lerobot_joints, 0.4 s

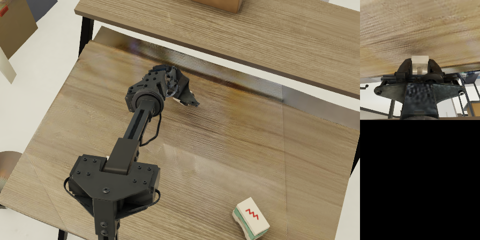R joints 11 27 3 -17 37 39, 437 61 52, 43 -12 -90, 26 97 0, 29. Camera 4 -102 847, 42 16 -89, 36 -93 0
{"j1.pos": 11.4, "j2.pos": 27.1, "j3.pos": 2.9, "j4.pos": -16.9, "j5.pos": 36.7, "j6.pos": 38.6, "grip.pos": 53}

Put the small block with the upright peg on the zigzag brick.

{"j1.pos": -0.8, "j2.pos": 5.4, "j3.pos": 26.6, "j4.pos": -17.3, "j5.pos": 33.4, "j6.pos": 38.5, "grip.pos": 29}
